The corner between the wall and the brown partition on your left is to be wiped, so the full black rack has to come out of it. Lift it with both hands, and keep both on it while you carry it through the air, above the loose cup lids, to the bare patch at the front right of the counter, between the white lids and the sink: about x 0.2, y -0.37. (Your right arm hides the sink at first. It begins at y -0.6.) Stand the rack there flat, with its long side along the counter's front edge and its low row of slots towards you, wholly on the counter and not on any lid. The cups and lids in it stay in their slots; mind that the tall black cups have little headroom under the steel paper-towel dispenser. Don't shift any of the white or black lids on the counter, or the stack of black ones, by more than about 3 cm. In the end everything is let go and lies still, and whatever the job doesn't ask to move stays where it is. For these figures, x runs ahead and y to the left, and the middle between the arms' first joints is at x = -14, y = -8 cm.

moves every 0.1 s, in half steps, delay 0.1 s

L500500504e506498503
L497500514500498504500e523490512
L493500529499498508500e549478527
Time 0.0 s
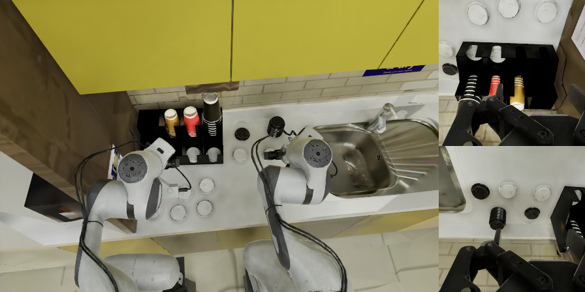C560 R551721365496589546400501490088e547675216 L440720354494589546400498492088e437673206

L489500551501498512500e581466549
L484504575499498514500e607452575
L480512596496498516500e622442605
L478526614492500515500e623434635
L477542628491502513500e612432660
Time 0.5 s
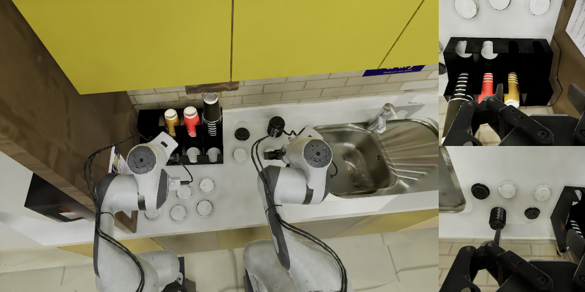C560 R551721365496589546400501490088e547675216 L436722364485588545401488490088e450668217

L478560636487504507500e592434680
L478572640488506501500e567438692
L480580641489508493500e540444695
L480580639493510487500e513452688
L483576631496510481500e488458676
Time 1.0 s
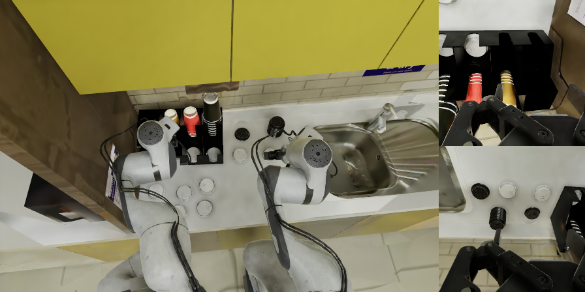C560 R551721365496589546400501490088e547675216 L431736386483590539401485493088e464659245

L486566621500510478500e468466656
L489552607504508476500e456472632
L494536594506506479500e451478608
L498522578508504481500e455484582
L504510559506504484500e464490555
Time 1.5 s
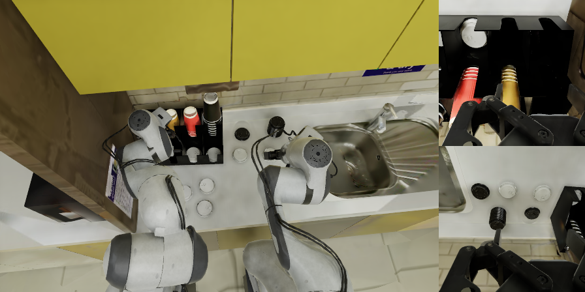C560 R551721365496589546400501490088e547675216 L426748402494592540400496495088e461654267

L506500539505504490500e479494532
L508494525505504494500
L508492517
L507492513
L505494513
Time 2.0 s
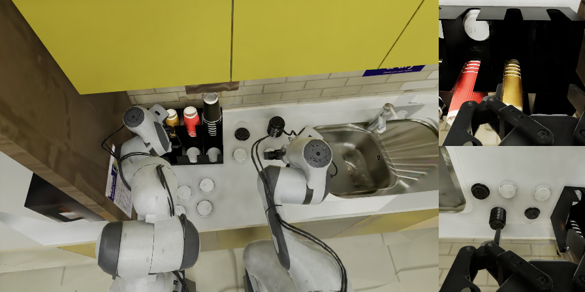C560 R551721365496589546400501490088e547675216 L427749406498591540400500497088e457653273

L505494511
L503494508
L501496508
L501496508
L501496506
L501496506
L499496506
L499496506
L499496506
L499496506
L501496506
L501496506
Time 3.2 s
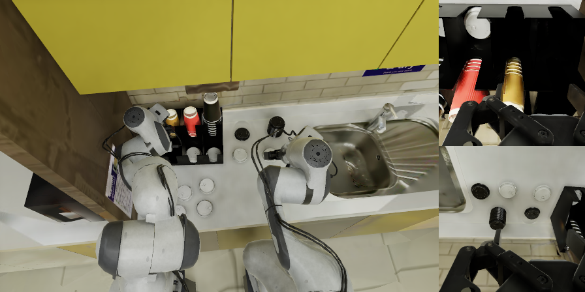C560 R551721365496589546400501490088e547675216 L427748407499591542400500497088e458653273

L502498504
hold
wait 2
R489508509 L497500506
R478516518 L495500510
R456530536498502500500 L492502515498500500493
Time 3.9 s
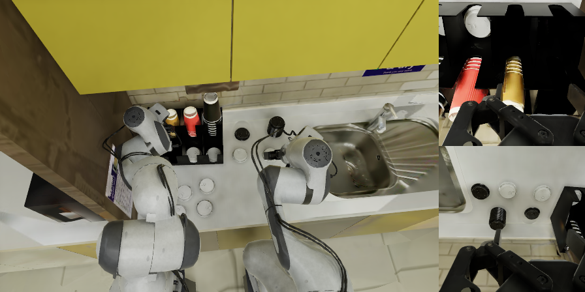C560 R550722365496589546401501490088e547673217 L427748407499591542400500497088e457653274

R441540550 L492504519498500500493
R443538550 L492504519498500500494
R440542554498504502492 L490504519498500502490
R438544556498504502492 L490504519498500502490
R432548559498504502493 L490504521496500502492
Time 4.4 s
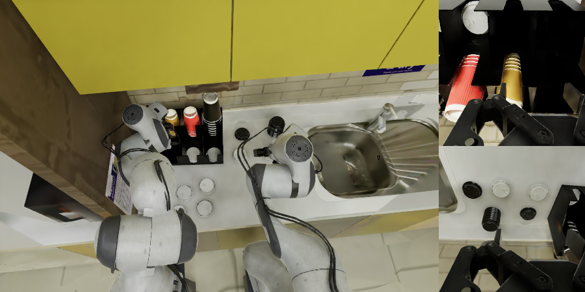C560 R541729372497589545400501491079e547667224 L426749411499591542400500498070e455653277

R445538549 L492502517
R445540551498502502495 L492502517496498500490
R442540554498504502495 L492502519496496500490
R433542562 L492504519496496500492
R444532553 L494502516
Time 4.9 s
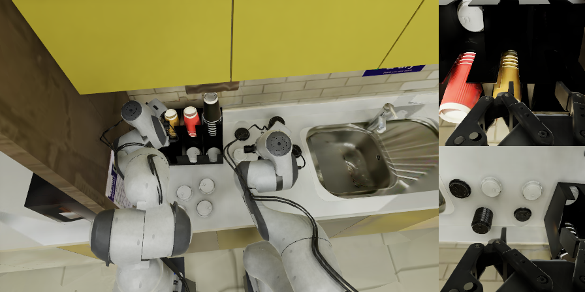C560 R531737380498589545400502492074e546659236 L424749414499591541400500499060e452652280

R442536554496504504495 L494502518498496500490
R440538558496504504495 L492502517498496500490
R431544563498504504500 L492502519496496500490
R442536554 L492502515
R444540557498504502495 L494502518496496500489
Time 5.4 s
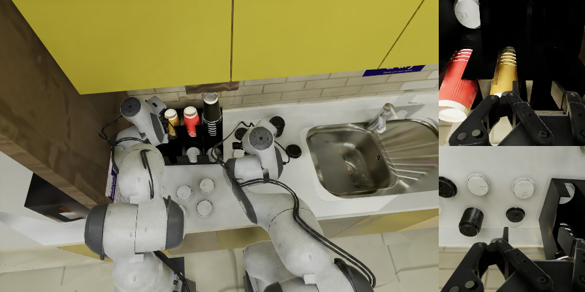C560 R520745387498590543400501493069e543652249 L423750417500592540400500499050e448652283

R446544559498504502495 L494502518496496500489
R443548565 L494502519496496502491
R456538556 L494500516
R454544560498504500500 L492500517498496502491
R453546562 L492500517496496502491
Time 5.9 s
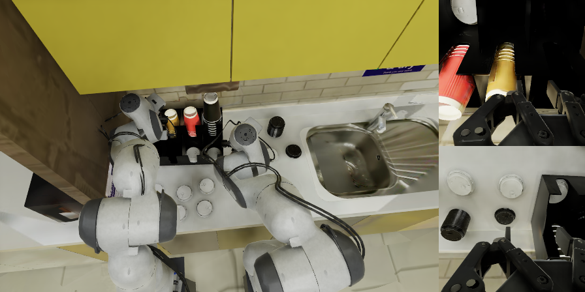C560 R511754394498591542400500494064e539649265 L422750420500592539400500499038e445652287

R447552567498504500500 L492502519496496502493
R454544558 L492502515
R456544556 L493502513494498501500
R462540552498504502500 L493502511494498501500
R465536551 L493504511494498501500
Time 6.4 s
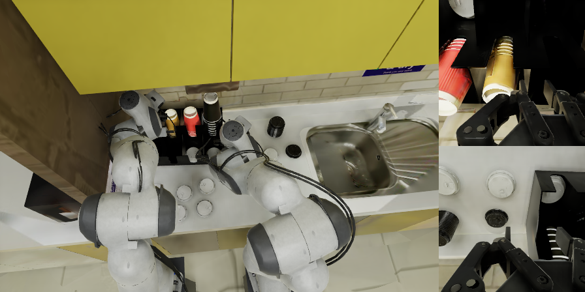C560 R503763401499592540400501495064e537648280 L421750424500592539400501498030e444653290

R469532545 L493504511494498503500
R474524540 L495506510494498503500
R480520534 L495506508494498503500
R483516530 L495506508494500503500
R485512527 L495506506494500503500
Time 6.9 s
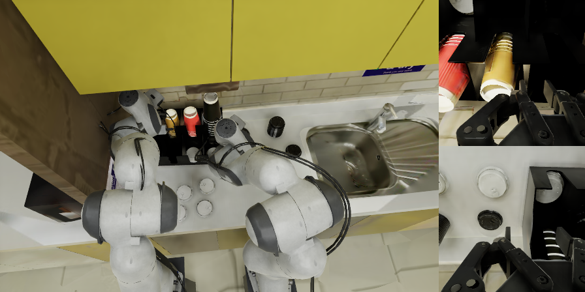C560 R498768406499592539400501496064e537649290 L420750426501592539400502498030e445654292

R485512525502502502500 L495504506494500503500
R487510525 L495504506494500503500
R487510525500504502500 L495504506494500503500
R490508523 L495504506496500504500
R492504519 L496504504496500504500
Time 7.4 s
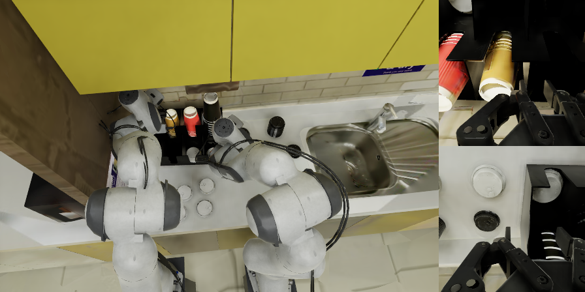C560 R496771408499592538400500497064e537650295 L420751427500592538400501498030e446655293

R496500516 L498504502496500504500
R499498512 L498504500
R501496512 L498504500
R501494510 L498504500
R501494510 L498504500
R501494510 L498504500
R501494510 L498504500
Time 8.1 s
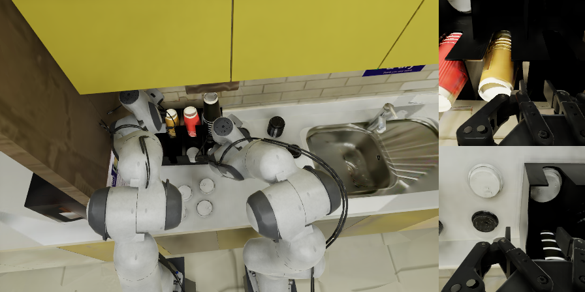C560 R496772409498592538400499497064e537651296 L420751427500592538400501498030e447655294

R501496510
R501496508
R500498504
hold
hold
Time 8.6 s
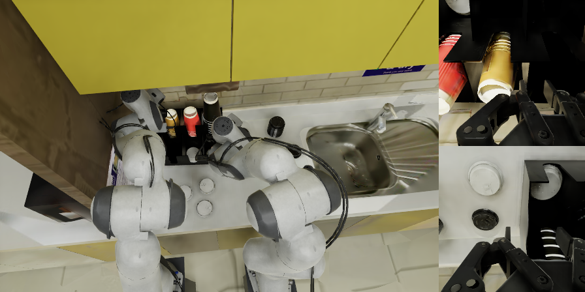C560 R496771410498592539400499497064e538651297 L420751428499593537400499498030e448656295

hold
hold
hold
hold
hold
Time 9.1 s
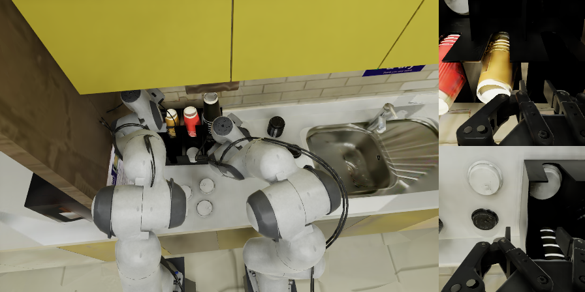C560 R496771410499592539400499498064e538651297 L420751428499593536400499498030e449656295

hold
hold
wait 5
R501514508 L502512504
R500528516502500500500 L501526510
R499548528504500500492 L500548518498500500500
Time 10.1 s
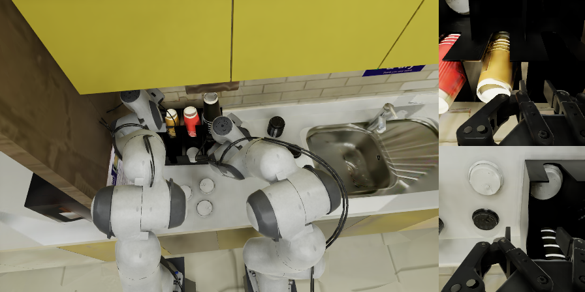C560 R496772410500592539400501498064e538651299 L420752428500593537400501498030e449656296

R498564536504500502492 L495566526
R496572542504498504487 L491574531497500506500
R492574541501498506494 L488576537497500508500
R488562535501498506485 L488566535499498510492
R483548528501498506490 L489554533501498508492
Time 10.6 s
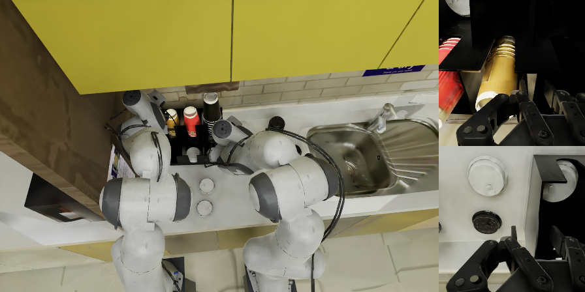C560 R498783416501592540400502498049e540655309 L421762430503594535400503498029e451660301

R482530520502498504481 L491538529501498508488
R484516514502498504490 L491526525503500508494
R487506509502498504462 L490516521503500506479
R489502505502498502470 L490512517503500506484
R492500501502498502473 L488510515504500504486
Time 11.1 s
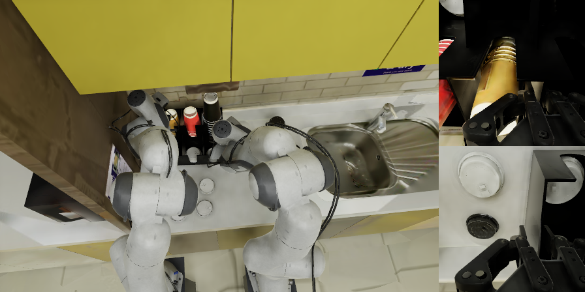C560 R497787418500592540400501498018e540658315 L421766432501594534400502498005e454663305

R492500499502498502483 L493508513
R492502499502498502492 L493508513
R492502497 L493508513
R492502497 L493508513
R492502497 L493508513
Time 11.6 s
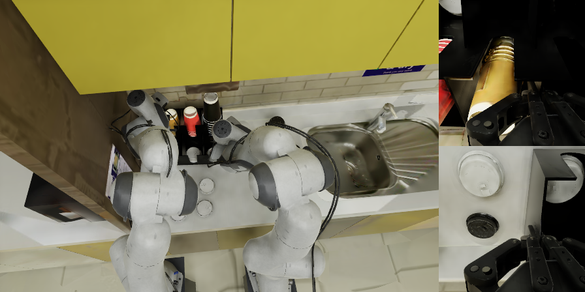C560 R497787418500592540400501498004e540658315 L421766432501594534400502498005e454663306

R492502497 L493508513
R492502497 L493508513
R492502497 L493508511
R492502497 L493508511
R492488495 L493492509
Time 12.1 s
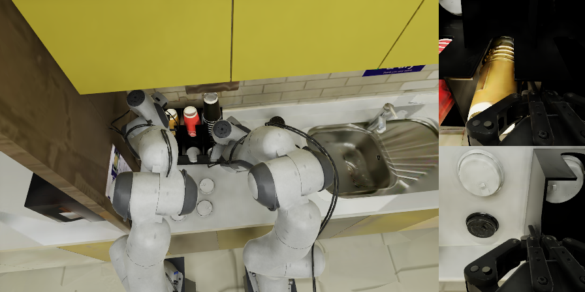C560 R497787419500591540400501498005e540658315 L421766432501594534400502498005e454663306

R492476495 L493476507
R493466493 L493464505
R493458493 L493452505
R493452491 L496446504
R497448492 L500444504
R503452492 L504450504
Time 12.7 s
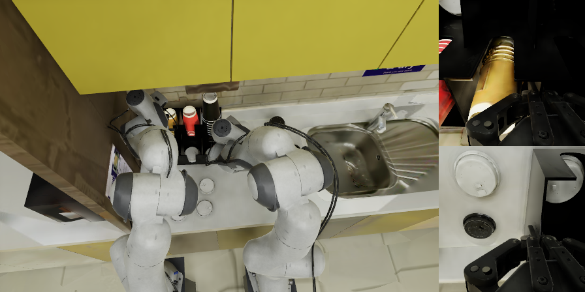C560 R495786418499592539400499498005e540658315 L420764432500594534400500499005e454663305

R507454493 L507456507
R509458493 L507460507
R507460493 L505464507
R507462493 L505464507
R505462492 L505464507
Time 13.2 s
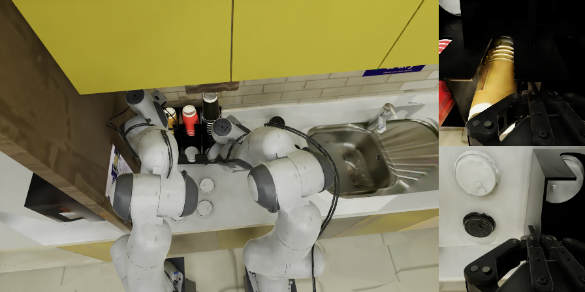C560 R495785418499592539400499498005e540657314 L420763432500594534400500499005e455662304

R505462492 L505464507
R505462492 L505464507
R505458486 L504466498
R506456479 L507470493
R510460463 L507476475
R511468447 L508484459
R513474433 L510492441
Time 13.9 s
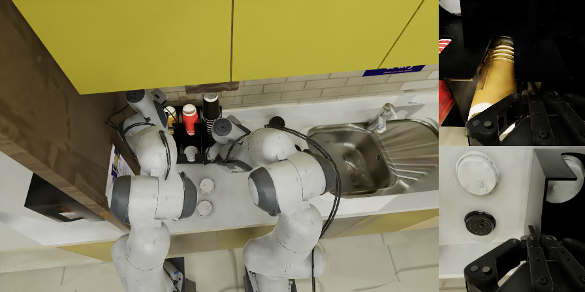C560 R495783416499592540400499498005e539655310 L420760430499594534400499499005e453660301

R514476423 L511494431
R518466423 L515484429506498497496
R522458424 L517476431506498497496
R530438427 L524464440507498495496
R530444447 L524470458507500493496
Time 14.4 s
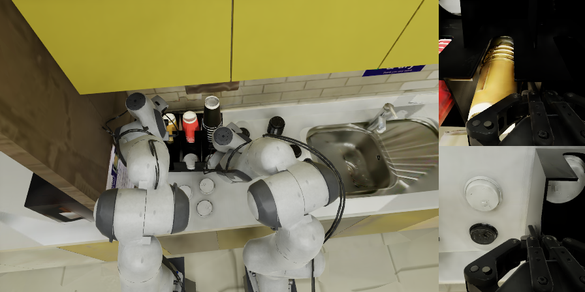C560 R496781404498592538400499498005e538652300 L422757417497595532400497498005e450655290

R535434449506500499496 L530462463507500495496
R546432446506500499496 L542456462506500497496
R556426441 L553444455506498501496
R575434439506498499496 L571448451506498503496
R583444438506498499496 L583450450507498507496
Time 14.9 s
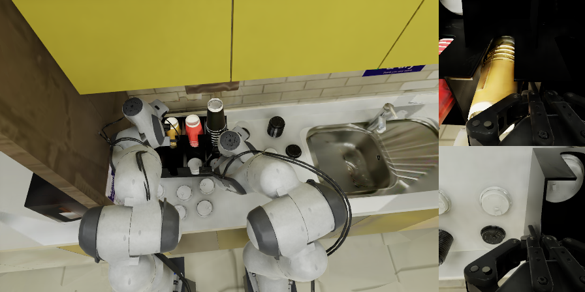C560 R504773395499592538400499498005e538649284 L429752409503595532400504498005e449652279

R576458443506496499496 L577456454509498509496
R574466447506496499496 L575460451509496511496
R572468449506494501496 L573464451509494511496
R573470451506494501496 L574466449507494509496
R552470463506494501496 L552468461509494509496
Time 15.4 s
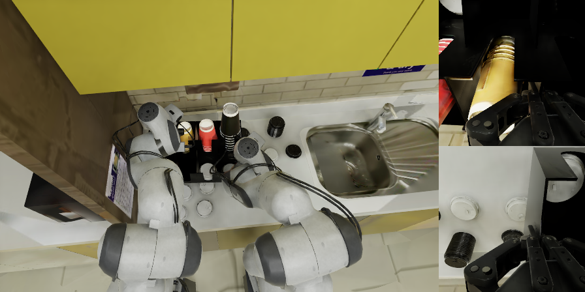C560 R520771386500592538400501498005e541648269 L445750400503595532400503499005e460654268

R554470465506494501496 L554470463509494509496
R558472466506494503496 L556472462509492507496
R570474463506494503496 L569474459509492507496
R553474471506494503496 L552476467509492507496
R557474472506494503496 L556476465509492507496
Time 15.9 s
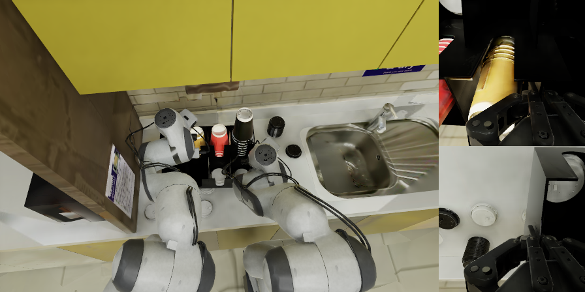C560 R534770380500592539400501497005e545649260 L458749393502595531400503498005e467657259

R561474470506494503496 L558476466509492507496
R572476469506494503496 L570478463509492507496
R557476476506496503496 L555480473510494505496
R563476476506496501496 L559480474512494505496
R567476477506496501496 L565482474512494505496
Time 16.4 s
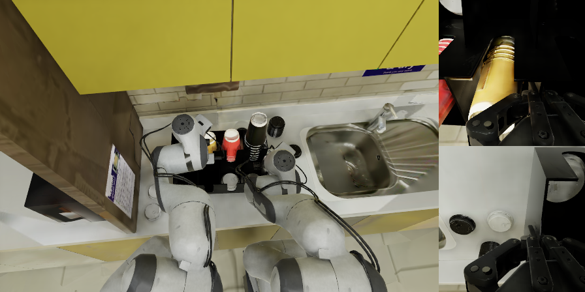C560 R546771374498592538400500496005e549651252 L470749387501595531400502497005e472661251

R579476474506494501496 L575484470512492505496
R562476480506496501496 L561484478512494505496
R566474481508496499496 L565482478512494505496
R570474483508496499496 L568480481510494505496
R582474480508494499496 L579480478510494503496
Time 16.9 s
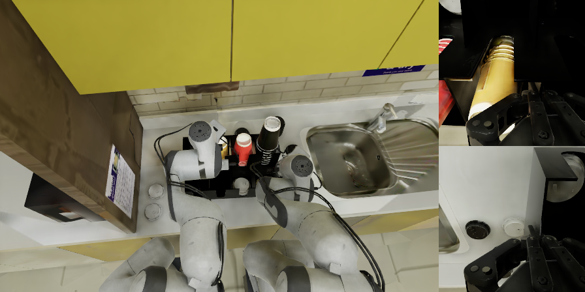C560 R559771369498593538400500495005e551654246 L483750381500595531400501496005e474664245

R566474487508496501496 L564480486510494503496
R570474487508496499496 L568480487510494503496
R574474487508496499496 L572480487510494503496
R586476487508496499496 L584480486510494503496
R569474493506496499496 L567480493510494503496
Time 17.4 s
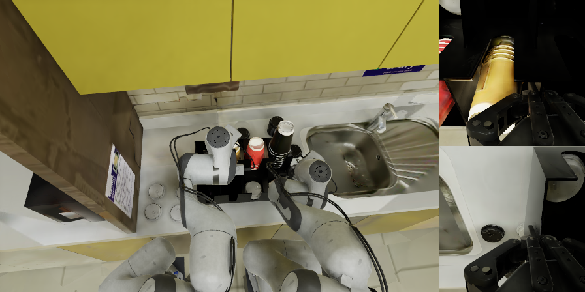C560 R572771365497592538400499494005e552655243 L496750376499595531400501495005e477667241

R575474496506494499496 L573480493510494503496
R579472498506494499496 L577480494510494501496
R581474498506494499496 L579480496510494501496
R591478499506494499496 L589484495510494501496
R597484500504494498496 L595490496510494501496
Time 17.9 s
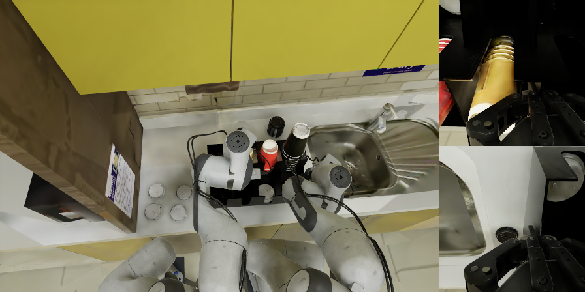C560 R586770362496592540400499493005e554656241 L510749372498595532400500494005e479670238

R588498503502496498496 L586502501508494501496
R578510508 L576514506508494503496
R559520514e546492541 L557522514508494503496
R544524521502496498496e548490545 L542526518508494501496
R528528523504496496496 L528530523510494501496
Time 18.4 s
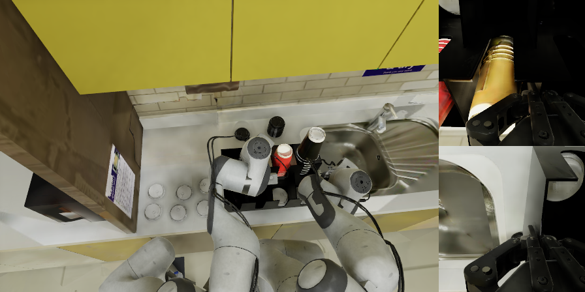C560 R599774359495592539400498492005e559655245 L523753369497595531400500492005e483673238

R518532524504496496496 L518534524510496501496
R512528523505496494496 L511532525510496501496
R510526523504498496496 L509530527512498499496
R508520521506498497496 L507522527512498499496
R506516521506498497496 L507518527512498499496
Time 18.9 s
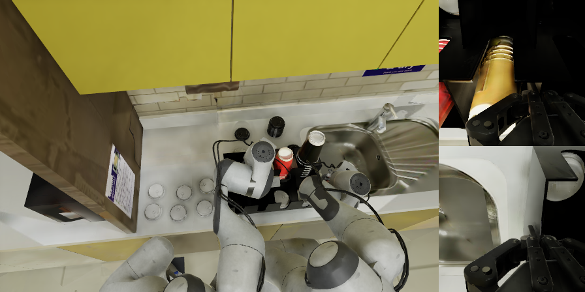C560 R600781360495592538400499491005e564654252 L524761369496595530400499491005e486675240

R504514519506498497496 L505516527512498499496
R502512518506498499496 L503514526512498497496
R502512518506498499496 L504516524512498497496
R502512516506498499496 L502518524512498497496
R500514516506498499496 L502520524512500497496
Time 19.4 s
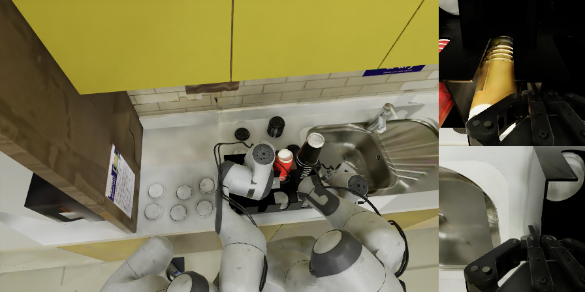C560 R601785361496592539400499491005e567653257 L525765369496595530400499491005e487676240

R501516514 L502522524512500499496
R499514512502498498540 L500518524512500499521
R497512508502498498540 L500516524510500499521
R497508508500498498540 L498512522510500499520
R504506502500500498530 L490514519508498501511
